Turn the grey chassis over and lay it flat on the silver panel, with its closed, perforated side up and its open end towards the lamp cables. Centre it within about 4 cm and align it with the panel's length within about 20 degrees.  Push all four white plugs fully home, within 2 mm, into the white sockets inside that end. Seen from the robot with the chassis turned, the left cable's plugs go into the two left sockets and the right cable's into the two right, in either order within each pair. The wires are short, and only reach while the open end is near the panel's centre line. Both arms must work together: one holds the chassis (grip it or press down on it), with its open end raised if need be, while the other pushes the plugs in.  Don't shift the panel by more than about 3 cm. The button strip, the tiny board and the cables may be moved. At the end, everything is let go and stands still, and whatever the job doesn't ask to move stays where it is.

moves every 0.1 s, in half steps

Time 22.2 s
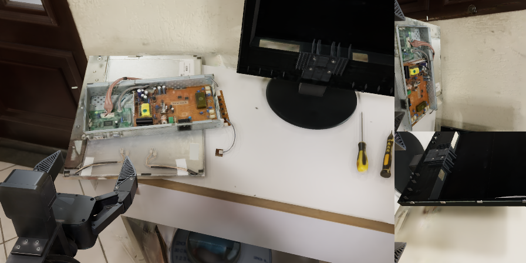C555 R629626358461526588592502540103e640645229 L464629335511529595599499489104e492649215

L517510515491512507460
L532520531483524517460
L539518539480530520460
L541518540478530520460
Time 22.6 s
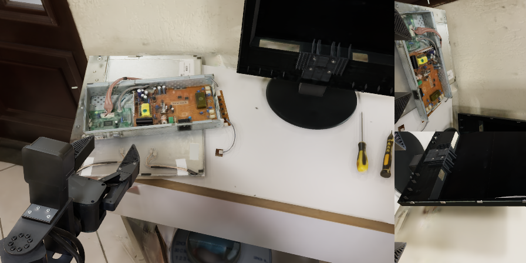C555 R629626358461526588592502540103e640645229 L470633341521542588596507474062e476645219

L541518542480530522460e373452553
L541516542480530522463e381442560
L535520539478528522477
L535516541480530522489
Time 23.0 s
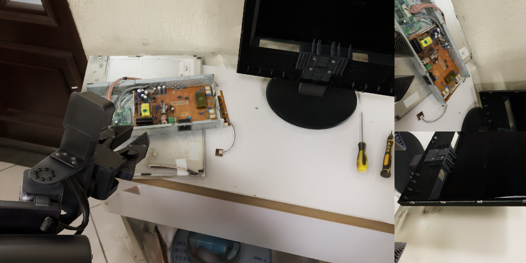C555 R629626358461526588592502540103e640645229 L478638348531558575587514453022e454635232

L537516541480530520500
L535518539480528520500
L535514541480528522500
L535514541480530522500e446400596
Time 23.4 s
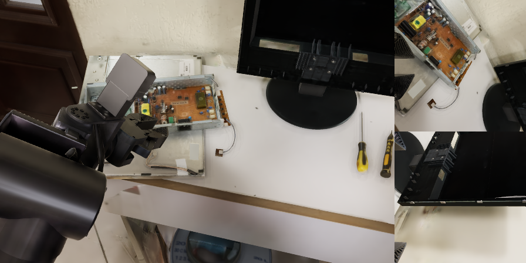C555 R629626358461526588592502540103e640645229 L488643355537574557572516433020e441620251

L531508543482528521500e462402597
L522508546482526523500
L528504547484528523500
L532500549484528521500
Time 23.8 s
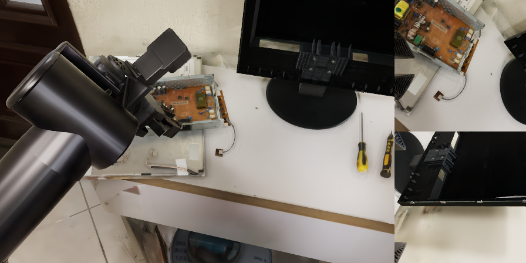C555 R629626358461526588592502540103e640645229 L493648362535585539557514419020e437606268

L538502547484528519500
L538506549484528521500
L523500532491516513500
L520498528491514511500
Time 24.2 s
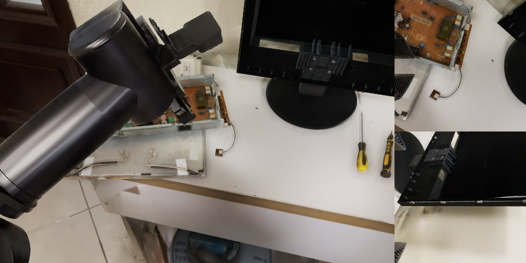C555 R629626358461526588592502540103e640645229 L500650369530593523541510409020e444599285

L520508526487516511500
L524510526489518511500
L513502517495510508500
L511502515496506506500
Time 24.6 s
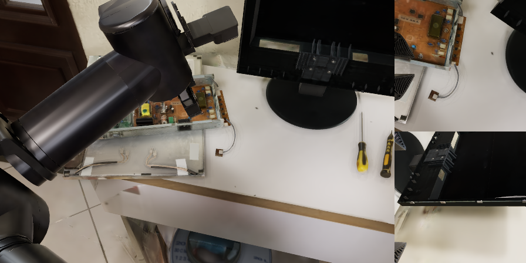C555 R629626358461526588592502540103e640645229 L503652373525596513530505405020e450594295

L511504513493508507500
L511506513493510507500
L509504511496508506500
L507504511496504504500
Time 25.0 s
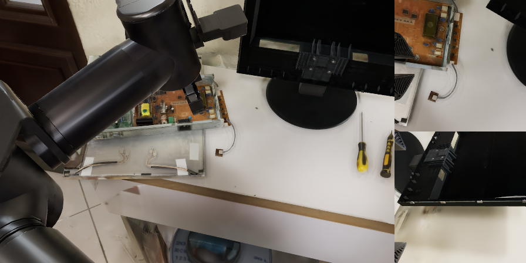C555 R629626358461526588592502540103e640645229 L505653375522597507524502403020e454593299

L507502509496504504500
L507502509496506504500
L507504509496506504500
L503504506
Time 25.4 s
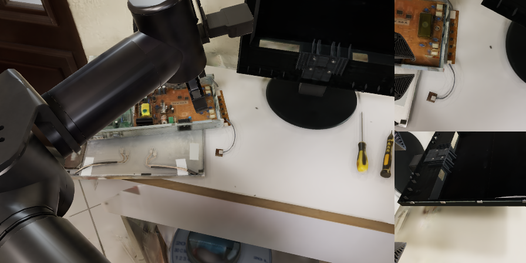C555 R629626358461526588592502540103e640645229 L507654377520598504521500402020e457591302

hold
hold
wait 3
L518524502499506512500
L536546503496512522500
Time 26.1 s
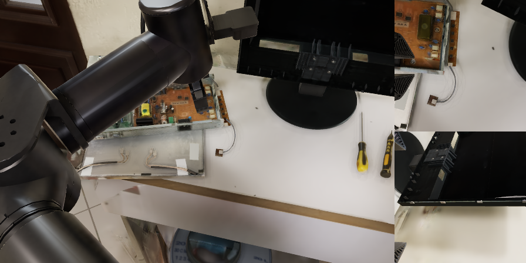C555 R629626358461526588592502540103e640645229 L508657378514599503518500402020e460591304

L538542497494512518500
L524538500496510520500
L516542503498510524500
L516544497497508514500
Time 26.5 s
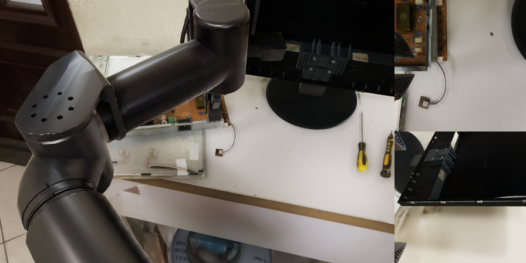C555 R629626358461526588592502540103e640645229 L513666378500600500511500401020e468592310

L508538499
L498534500
L500530498
L500518498
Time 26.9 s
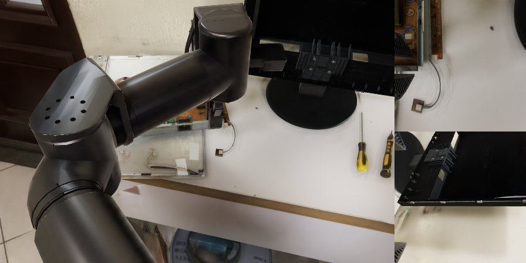C555 R629626358461526588592502540103e640645229 L514671377499600499510499401020e470595311

L500508498
L500502500500500500480
L500500500502500500480
L500500500502500500487
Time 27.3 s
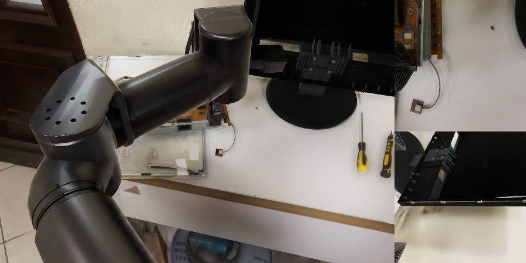C555 R629626358461526588592502540103e640645229 L514672377499600500510500401003e470595311

hold
hold
hold
L492480503501500492497
L486458505501500484497
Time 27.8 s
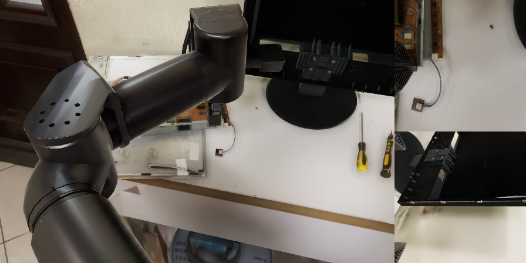C555 R629626358461526588592502540103e640645229 L513670377503600499510499400003e468595309

L477438510504498476497
L473430512504498474497
L471426514504498472497
L471426512504498472497
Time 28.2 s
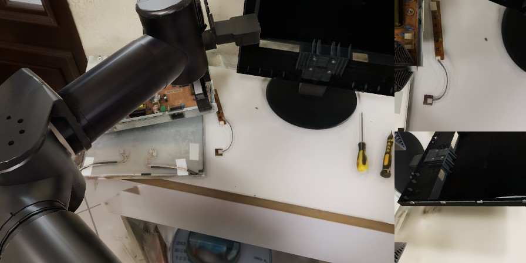C555 R629626358461526588592502540103e640645229 L509657379521598501509499400003e459593304

L481454508503498484497
L489484507
L500496504
L500496502
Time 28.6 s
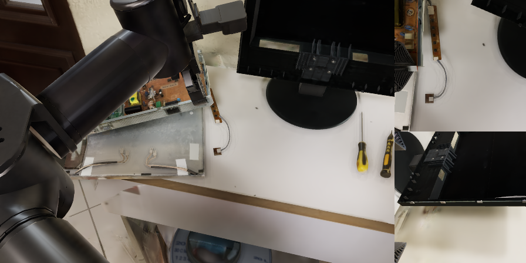C555 R629626358461526588592502540103e640645229 L507654379526597502510499401003e456592301

L500496502
L500496502
L500496502
L500496502
L500496502
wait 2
L492470505503500488497
L481442508504500476497
Re523482484 L473438510502496474497
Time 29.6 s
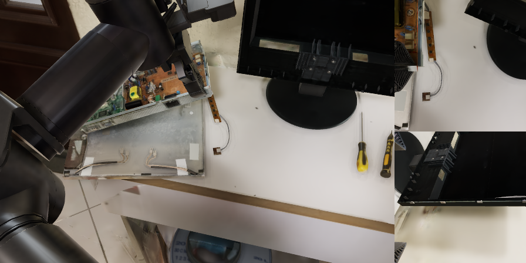C555 R629626358461525588592502540103e641645228 L506646380536593503509500400003e453591299

Re532476479 L471440510502496474497
R504506498 L475436508503498470497
L479448508502498476497
Re530474480 L477450510504494474497
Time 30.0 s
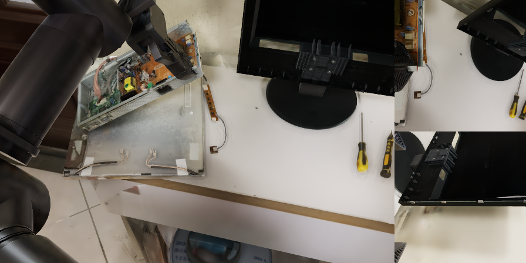C555 R629626358461526588592502540103e644642226 L501634382553585506510500401003e450591296

Re538468475 L479440510505492468497
R504506498 L481458506502492478497
L483464507502488478497
Re530472482 L487452507505482470497
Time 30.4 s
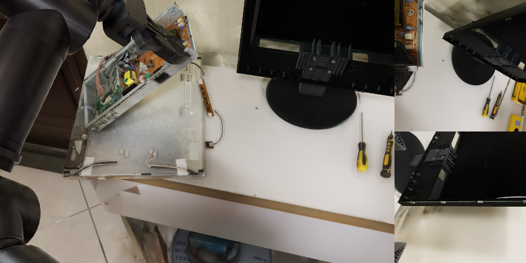C555 R629626358461526588592502540103e648639224 L498624384567573512518500402003e447591292

Re536466479 L479450510507476468497
R502506498 L481456508507474470497
L485460507508474473497
L488464505508474475497
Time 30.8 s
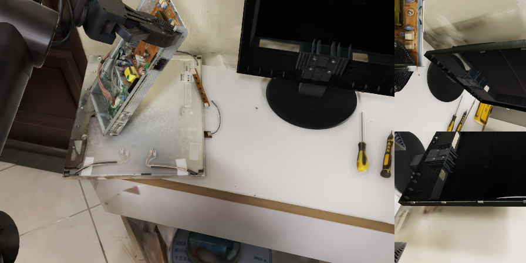C555 R629626358461526588592502540103e651636222 L495614387577557530537500407003e442594284

Re531468485 L488468503510472477497
Re534466483 L490470503510472477497
R500508498 L492474501512472479497
L492478503512470479497
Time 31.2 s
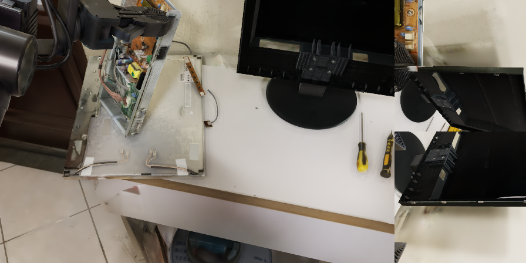C555 R629627358461527588592502540103e655632220 L493607389576540552556500417003e437597273

L494482501514472481497
Re523474490 L494486501513472483497
R470506503507490493460e529468490 L498490500513472483497
R442520503511480483460 L500494500515474485497
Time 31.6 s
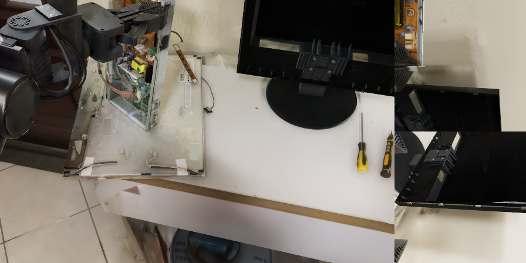C555 R627627359459525588590496544090e658630220 L492603391566524571573501432003e434599262

R444518499507484489460 L502500498509484491497
R444518501507484489460 L502502498509484491497
R433514504513478483462 L500490504515476487497
R444514501509482491472 L504494500511482491497
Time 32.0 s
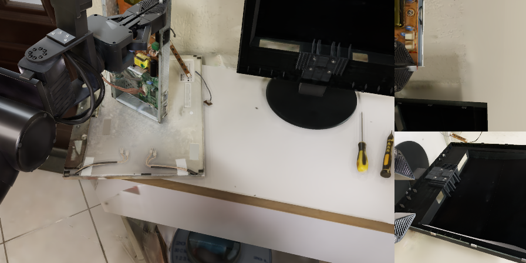C555 R615630359451523584583482554038e662628222 L491602391556514582582501443003e433601256

R446516501509484491485 L506506499511484491497e504524482
R435516505513480483495 L504496504517476489497e509536483
R446512501509482489500e534486529 L506494501513484491497
R446512501509482491500 L510504499513486491497
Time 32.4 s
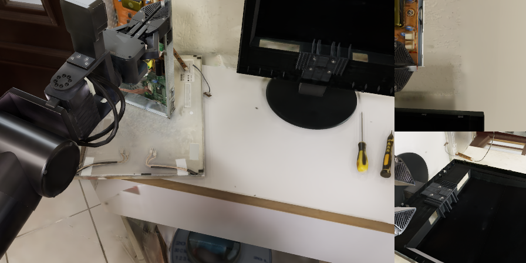C555 R605633360443523579573470561029e667627227 L491603392544503590590501456003e434606253

R435516505513480485500 L503492506521478490497
R446510501509484489500 L508496503515484491497
R446510501509484489500 L514504501515486491497
R435514505513480483500 L506496504523480492497
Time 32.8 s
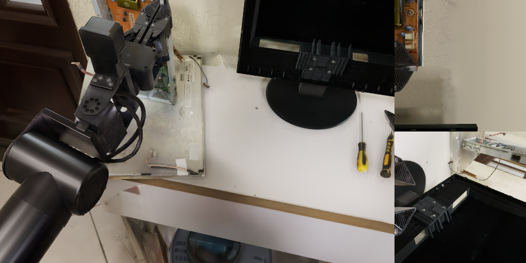C555 R594636361437524574561457567029e672626236 L491602394530489595595502470003e438615254

R446510501509482489500 L510496503517486491497
R446508501509482489500 L508506505517486493497
R436514503513480485500 L503502506527482494497
R448508502511484491500 L506504504519488494497
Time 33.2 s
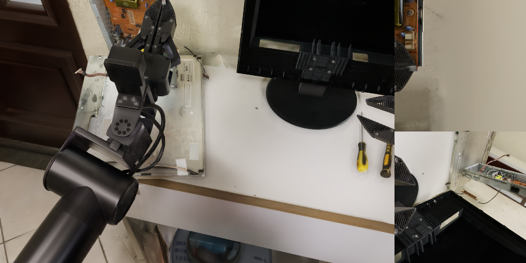C555 R583639362430526567547446570029e676626248 L491603395519475595598503481003e446626256

R446510501511482489500 L508516505519488494497
R436514503513478483500 L504510504528484496497
R448508500509484489500 L508516505518490496497
R448508502509484489500 L508526505520492496497e565554518
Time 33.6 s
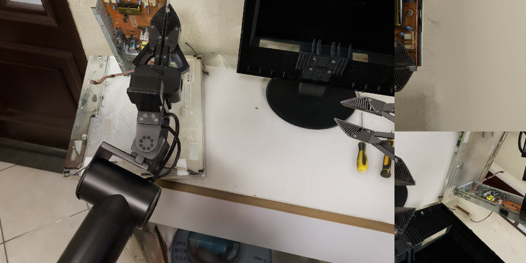C555 R572642363426529561533437570029e677626259 L491606396510460591600504491003e456636259

R434516502513478485500 L504528504532490499497e586560529
R448510500511482489500 L506530504522494498497
R448508500509482489500 L505538490508498499497
R436514501511478483500 L504552474506498501497
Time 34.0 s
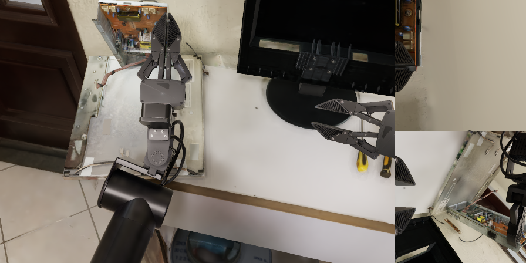C555 R561645364422533553515428568029e675628270 L491610394506446584600505496003e466643262

R448508502511484489500 L504550478
R456504500509486493500 L502558474486498501497
R452512498509484491500 L502570458476498502497
R446512499509482489500 L503578444474498504497e471496413
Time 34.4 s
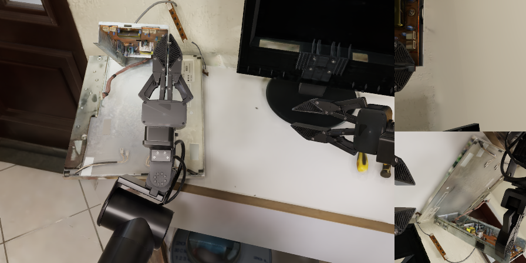C555 R552648365420537547501422563029e669631278 L492618387505451587600506497003e464644255

R464506499505488492500 L503560464480498502497e487498441
R466504501506488495500 L503560466480498500497
R456512498509484489500 L501568460476498500497
R448516498509482487500 L500578452474498502497
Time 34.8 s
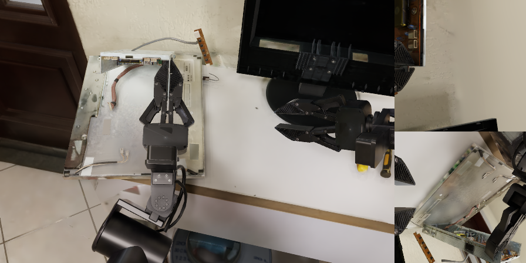C555 R544650366419541542489419558029e664633286 L492627380504462593600506498003e461642244

R464506497506488495500 L501558468482498500497
R466508499506488495500 L502562474480498500497
R456514498509486489500 L502574472476498500497
R448514498509482487500 L501586464472498502497e494488453
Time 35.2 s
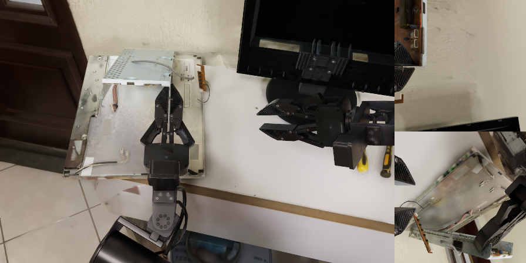C555 R536652366419546537477417552029e658635293 L491638374503475597600507499003e457639237

R464508495504488494500 L502560474480498500497e501496466
R468508499506488495500 L502560478482498498497
R456516498509484489500 L502570478478498498497
R448514500509482487500 L502586474474496500497
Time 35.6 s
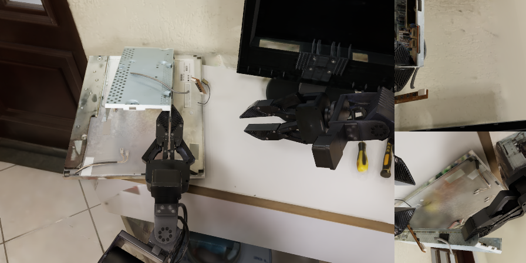C555 R528654367420550533466417544029e651635299 L491650370501488599600508500003e457638232

R466508497505488492500 L504560480482498500497
R464510497507488493500 L505556484484498501497
R456518496509484489500 L505562486482498500497
R452514496507482489500 L505566486480498500497
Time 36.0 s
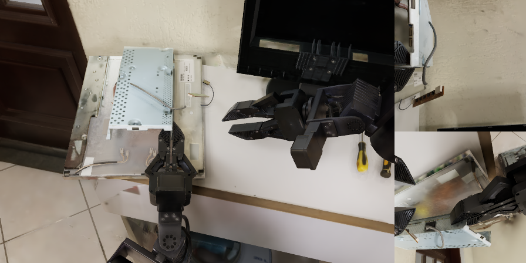C555 R519656367421555528456418535029e644634306 L491660368499499600600509501003e457637230

R470508497505488492500 L505546490486500499497e511506487
R476508498504490494500 L503532492490500501497e511506489
R476514496502490494500 L504528494490498501497
R476510496502492494500 L504524494492498503497
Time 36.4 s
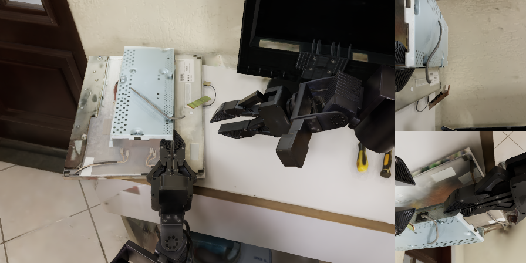C555 R514658368423558526449419529029e638632311 L491666367498506600599510502003e458638229

R480508494502492496500 L504520494492498501497
R485508493502492498500 L502520496494498501497
R488510495502494498500 L502516496494500501497
R488508495500494498500 L502518496494500501497
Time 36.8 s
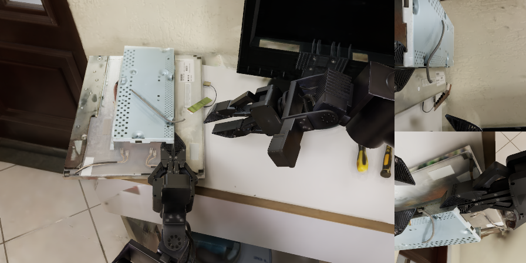C555 R511658369423559524446420525029e635631313 L491668367497509600599512502003e458638229

R489508493500494498500 L502516496
R490508495500496498500 L502516496494500501497
R493508493500496498500 L502516496494498501497
R497506492 L504508496
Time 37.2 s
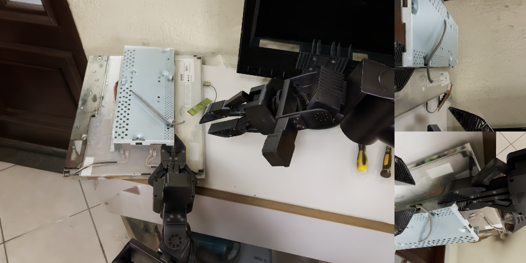C555 R509659369424561524444421523029e633630314 L491670367496511599599513502003e458638229

R499506492 L502506496
R501508492 L502506496
R501506492 L502506496
R501506492 L502506496
R501506492 L502506496
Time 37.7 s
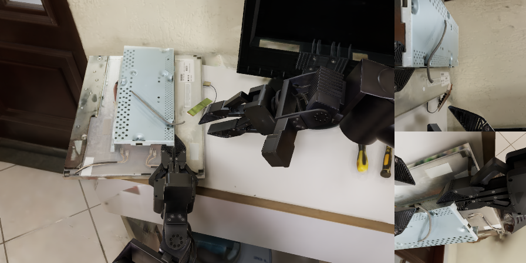C555 R509659368424561524444421523029e633630314 L491670367496512599599513503003e458638229

R502506494 L502504498
R502504498 L502504498
hold
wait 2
L504502500500502500514
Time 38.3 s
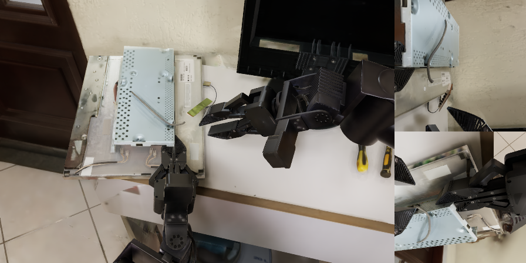C555 R509659368424561523444421523029e633630314 L491671367496512599599513503004e458638229

L506502501500502500507
L506498482
L503494464
L502494456
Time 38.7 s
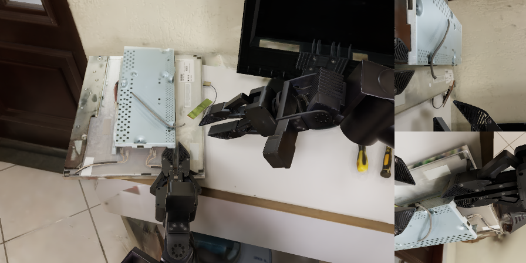C555 R509659368424561523444421523029e633630314 L492671362496513599599512502009e457636226

L502496456
R472514498 L501484462
R446526495 L501478468
R443524491500496500500 L500480474e492482477
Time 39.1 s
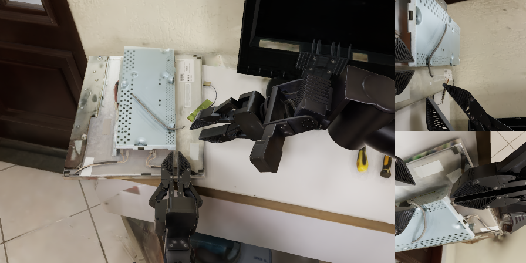C555 R503663367424561522444421523029e628631314 L493668355497512599599512502009e453631222

R450522496 L495492484486508499500e467460489
R452524500 L491502487472518498500
R462524495 L478492494470522499500
R476520498e483490511 L472496498470524499500
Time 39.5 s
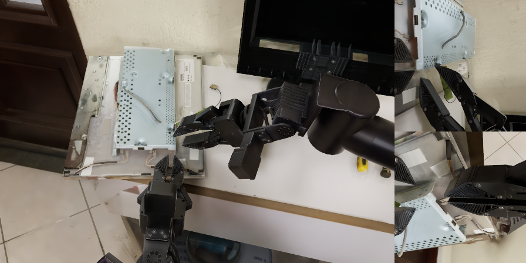C555 R495668367423560522444420523029e621632315 L490669353508531595599508489009e443617224

R488516501e493488511 L464496501470524501500
R496514502 L460498503472520502500
R500512502 L472500504482516502500e472434524
R500508500 L478506500486512503500e492472501
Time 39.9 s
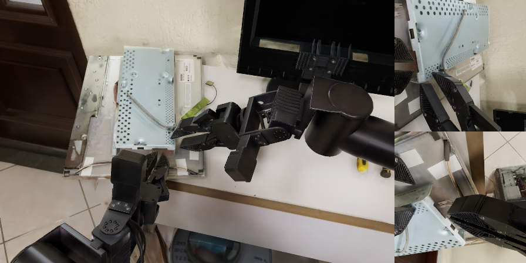C555 R493670367423560522444420522029e620630316 L484668353521546586597504475009e433600230

R502508500 L472508500488506501500
R502508500 L473500506492504499500
R502510498e505490508 L480502504492504499500
R504510498e505488510 L484500505494504499500
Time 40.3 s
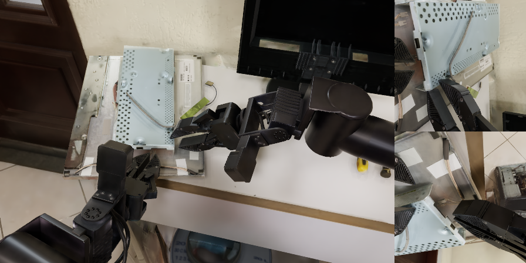C555 R493670367423559522445420522029e621630317 L480669354524552582596502470009e433598230

R506512499 L486498505494502499500
R506512499 L484500503494502499500
R506512499 L486496505496504500500
R506514499 L486498505496502500500
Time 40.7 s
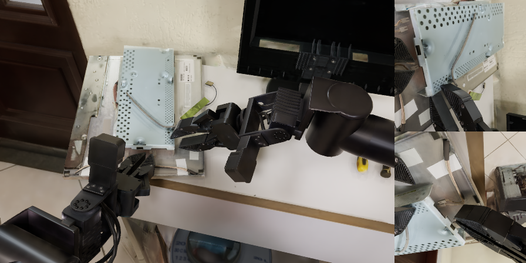C555 R493670367423559522445420522029e621629318 L477669354526555579595500468009e433597230

R506514499 L490498503
R506512499 L496498502
R506512499
R506512499
R506512499
R506512499
R506512499
R506512501
R506512501
R506512501
R506512501
R506512499
R506512501
R504512500 L503502512
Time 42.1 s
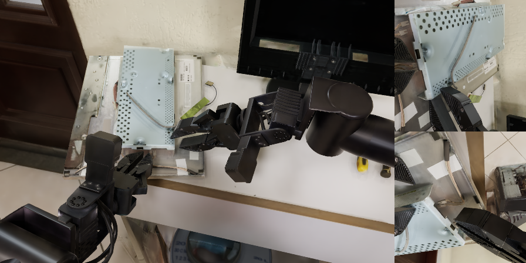C555 R493670367423559522445420522029e621629318 L477669355526556579595500468009e432596231

R504512498 L506506523
R506512499 L504506520
R504512500 L503508514
R504512500 L501508508
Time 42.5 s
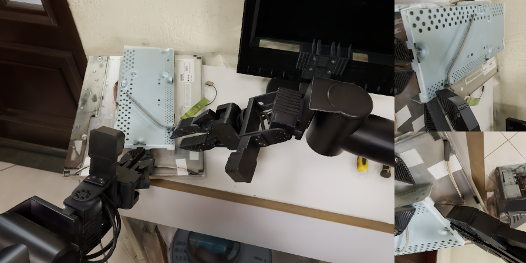C555 R493670367423559522445420522029e621629318 L477670358527555579595500468009e431592238

R504512498 L502510504
R504512498 L502512502
R504512498 L500514500
R504512498 L500512498
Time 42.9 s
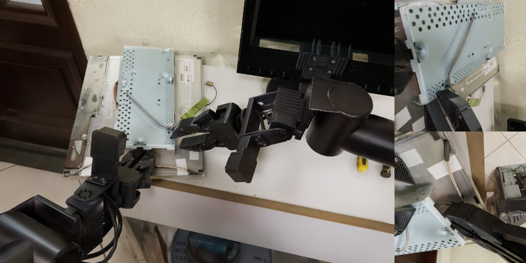C555 R493670367423559522445420522029e621629318 L478672359527555579595500468009e430589243

R504512498 L500508498
R504512498 L500506498498500502490
R504512498 L500506496498500500490
R504512500 L498506496498500500495
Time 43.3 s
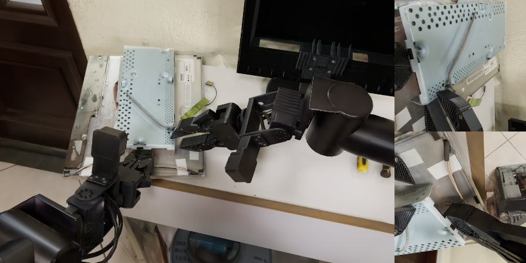C555 R493670367423559522445420522029e621629318 L478672359527555579595500468001e430588244

R504512500 L498504496
R504512498 L500504498
R504512498
R504512498 L499496494
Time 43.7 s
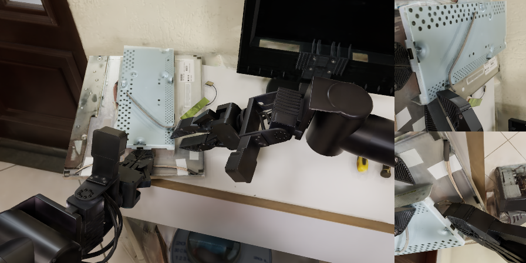C555 R493670367423559522445420522029e621629318 L478672359527556579595500468001e430588243

R504512498 L497488490
R504512498 L501482492502494504500
R504512498 L504476496503490510500
R504512498 L518474498503492510500
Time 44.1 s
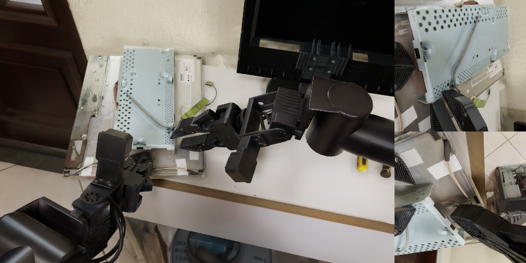C555 R493670367423559522445420522029e621629318 L477671356520558579596505472001e431594236

R504512500 L524474498505494510500
R504512500 L522482498503496506500
R504512498 L522486498502498504500
R504512498 L518486500502498504500
